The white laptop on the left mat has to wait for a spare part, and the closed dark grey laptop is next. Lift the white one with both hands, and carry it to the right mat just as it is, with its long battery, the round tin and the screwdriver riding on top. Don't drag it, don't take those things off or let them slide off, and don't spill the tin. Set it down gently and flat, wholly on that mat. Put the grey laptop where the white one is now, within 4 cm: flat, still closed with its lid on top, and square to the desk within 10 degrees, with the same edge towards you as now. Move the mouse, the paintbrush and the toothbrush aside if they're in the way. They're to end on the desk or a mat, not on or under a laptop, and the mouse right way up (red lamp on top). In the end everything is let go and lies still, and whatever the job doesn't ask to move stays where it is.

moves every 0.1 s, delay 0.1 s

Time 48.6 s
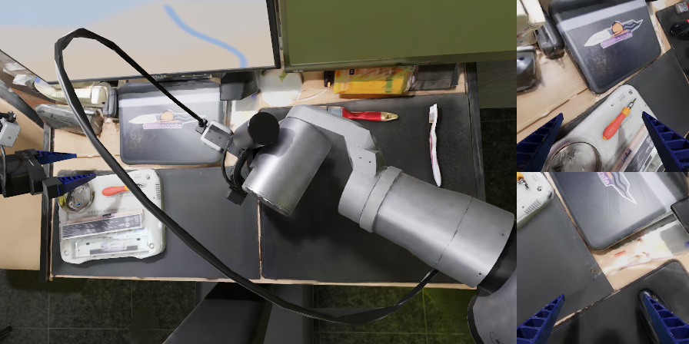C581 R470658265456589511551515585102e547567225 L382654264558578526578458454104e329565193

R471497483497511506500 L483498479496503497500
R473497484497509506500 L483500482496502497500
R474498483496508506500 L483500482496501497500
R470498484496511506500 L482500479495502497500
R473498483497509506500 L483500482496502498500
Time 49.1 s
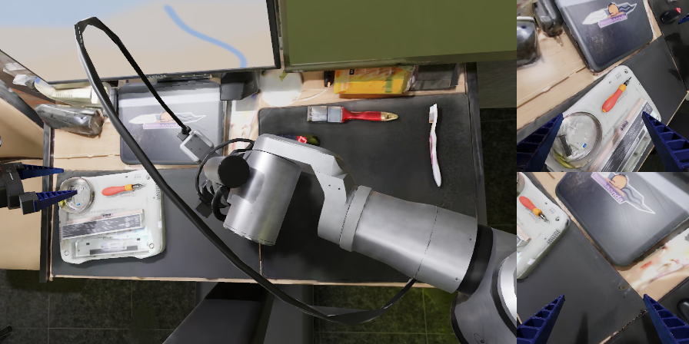C581 R455657258450585515565526571102e545572224 L374653254563576517573450453104e328564189

R474499483496508506500e495521493 L484500482496502497500
R471499483495510507500 L482501478495502497500e501507492
R474499485496509506500 L485502482496501498500e501508492
R475499484496509506500 L487502482497501497500
R471499483495510507500 L486502478496502496500
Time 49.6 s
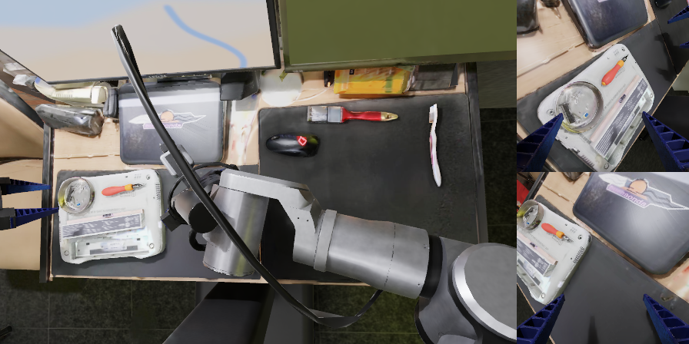C581 R441656251444580519573538557102e541582221 L366653246567573510568444453104e328565187

R474499483495508506500 L487503479496502497500
R475499484495509506500 L489503481496502498500
R471500483494510507500 L490503479496502497500
R474500483495508507500 L492504481496501497500e503514493
R478500486495508506500e487523482 L495505483496501498500e504514492
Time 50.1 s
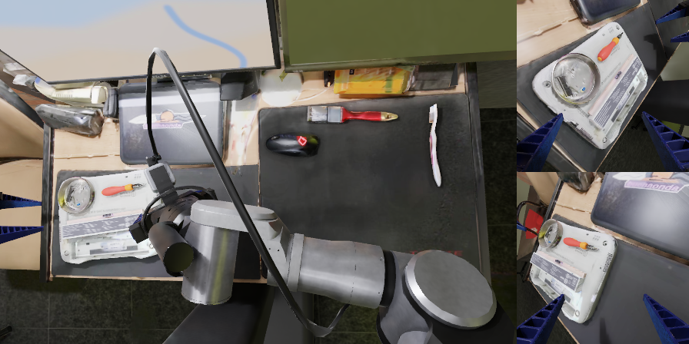C581 R427656243437575523576552540102e534594216 L359654235571571501563438454104e328567186

R479500486495507506500 L497503487
R480500488496506505500 L497502487498501498500
R485500492497506504500 L498502488
R492500495498503502500 L500502495
R494501496 L501502494e503509493
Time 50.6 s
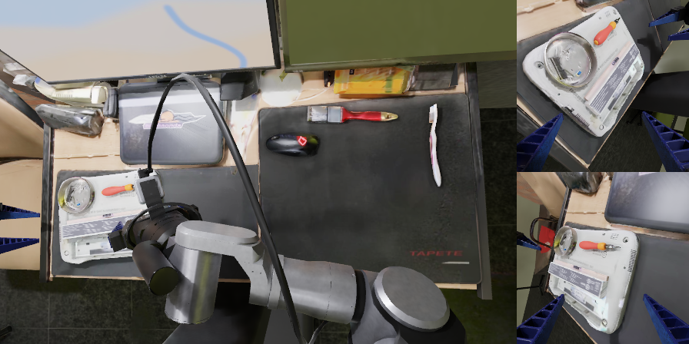C581 R418656238434571525575560529102e528601209 L358655231572569499562435455104e329570183

R492501497499501500500 L500502493e503510491
R491500497 L501501494
R494501497 L501501495
R495501497500500501500 L501502494
R495501497 L500502495
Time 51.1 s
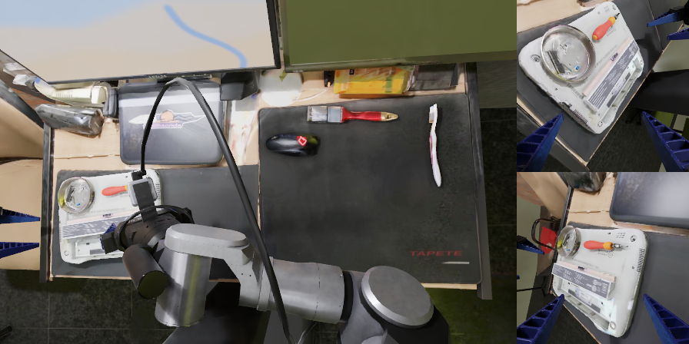C581 R414655237433570525575561528102e525603209 L357655228572569499561435455104e330573181

R495502497499501500500 L500501496e503508495
R495501497 L500501496e504510494
R497501498 L502501497
R499501498 L501501498
R500502499 L502501498
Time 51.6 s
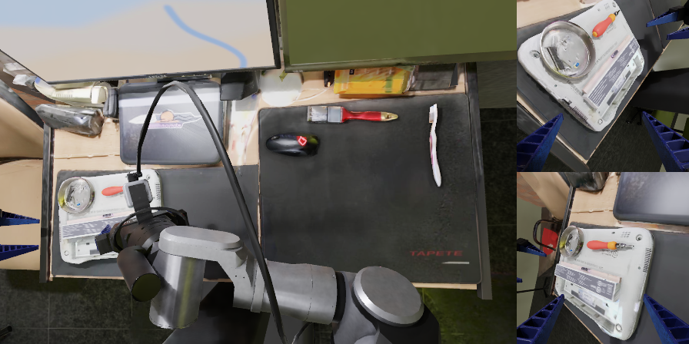C581 R412656237434570525575561527102e523604209 L357655227572569499562435455104e330574179

R500502499 L502501498
R500501499 L501501498
L501501498
L501501498
L501501498
L501501498
L501501498
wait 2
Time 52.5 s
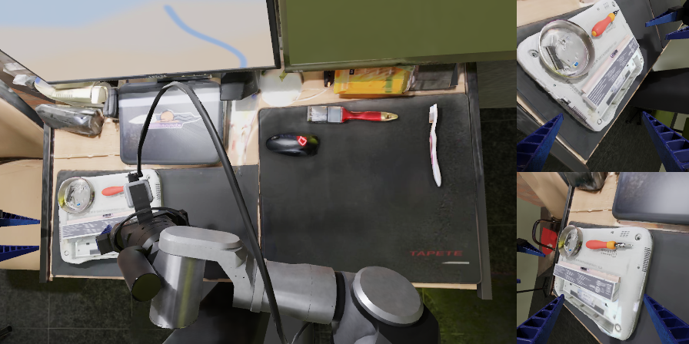C581 R412656237434571525575561527102e523602211 L357656227572569499561435455104e330574179

hold
Re503492512
Re504483523
R502501501e504478528
R502501501e501477528
R502501501e499475527
R502501501e497475526
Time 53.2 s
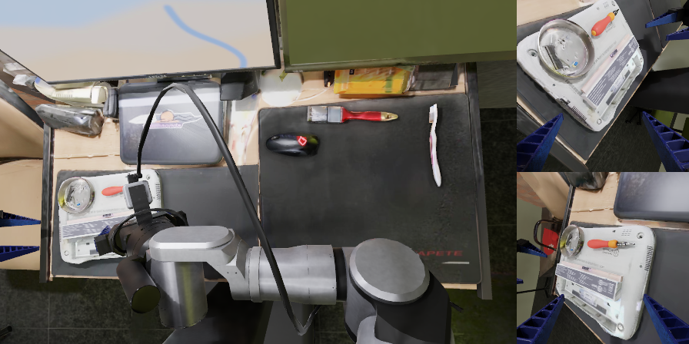C581 R412656236433570525574562525102e524593221 L357656227572569499561435455104e330575179

R502501501e495474524
R502501502e493473523
R502501502e493478517
R502501502
R502501502
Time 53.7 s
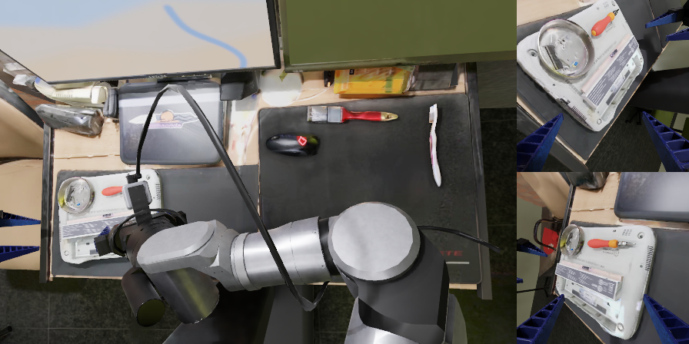C581 R412656236433570525575561527102e521584231 L357656227572569499561435455104e331575179

R501501502
R501501502
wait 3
R500509501 L501510501
R499519501 L502519501
R498523499 L503522501
R498522499 L501521502
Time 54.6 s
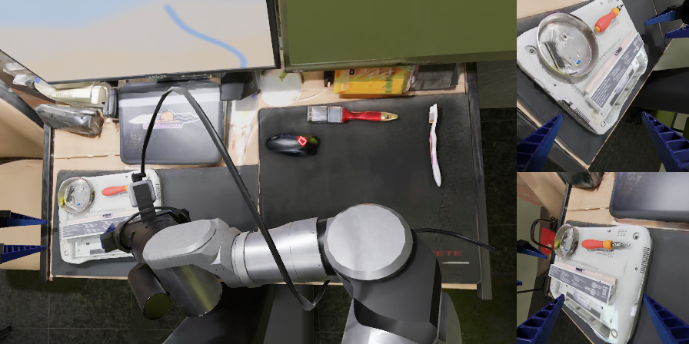C581 R412662237434570525575561527102e520585230 L358662226572569498561435455104e332579180

R499518499 L500516502e510517508
R500514499 L500512503e509514506
R499507499 L500505504
R499503498 L499502503
R496499498 L502500502
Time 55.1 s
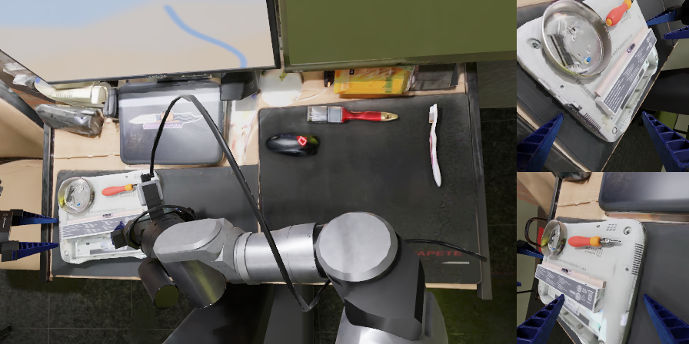C581 R412668237434571525575561526102e519589228 L358667227572569498561435456104e335584182

R494497498 L505498502
R492495498500500501500 L506497501
R492494497 L505497502500501499500
R491493496500499502500 L505497502e503505499
R490493495500498503500 L507496503501501498500e504506498
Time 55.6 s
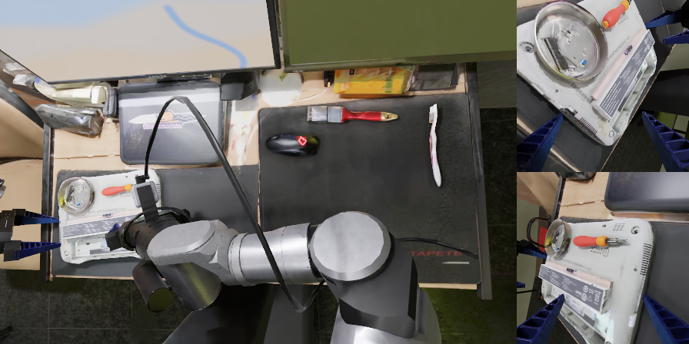C581 R409666236433570525574561527102e517589228 L360667227572569497561434456104e336584182

R490492495500498503500 L508495504502500497500
R488490494500498504500 L510494504502500496500
R487488493499498504500 L511493503501501496500
R486485493499498504500 L512491504501501496500
R485482492499498504500 L512487504502501496500
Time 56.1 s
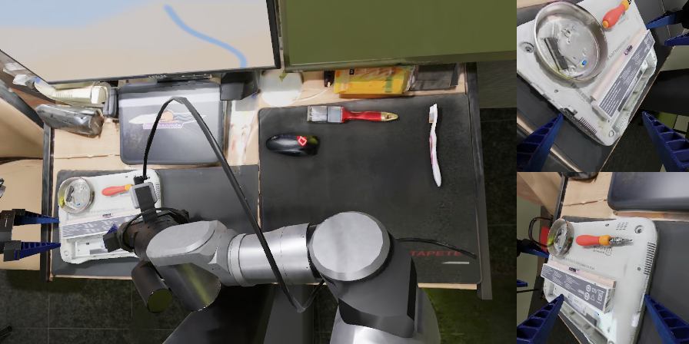C581 R409666236433570525574561527104e517589228 L360666227572569498561434456104e336585180

R485478491500497505500 L512484503502501496500
R484474492500497505500 L512483504502501496500
R483473493500497505500 L512482504502501496500
R483472493500497506500 L511482504502501496500
R484472492500498506500 L511482504502501495500
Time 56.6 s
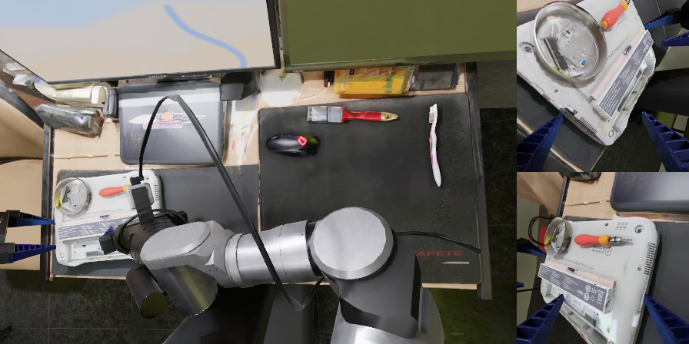C581 R409662235433570524574561527104e517587229 L361662226572569498561435456104e334583178

R484476493500498505500 L511486504502501495500
R483481493500497505500 L511490503501501496500
R483483494500497505500 L511492504501501496500
R484483493500497506500 L511492504502501496500e503505500
R484484493500497506500 L511492504502501496500
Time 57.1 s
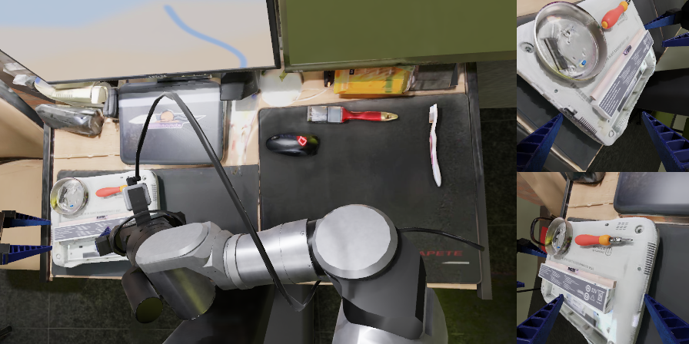C581 R409660235434571525575561527104e518586230 L361660226572569498561435455104e334582177

R484484493499497505500 L511493504501501496500
R484484493500497505500 L511494503501501496500
R483484494500497506500 L511494503502501496500
R484484493500497506500 L511494503502501496500
R484484493500498505500 L512494504501501496500
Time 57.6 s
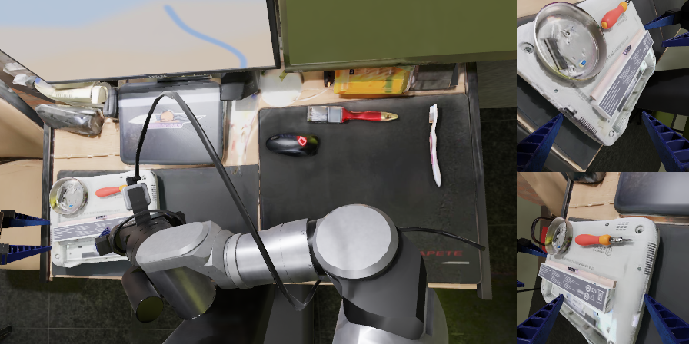C581 R409660235433570524574561527104e518586230 L360660226572569498561435456104e334582177

R486484493500498505500 L514493505502501495500
R487483492501497505500 L517493505502501495500
R492483492501497505500 L522493505502501495500
R496484492500497505500 L526493504502502495500
R500484491500497505500 L530493504502502496500
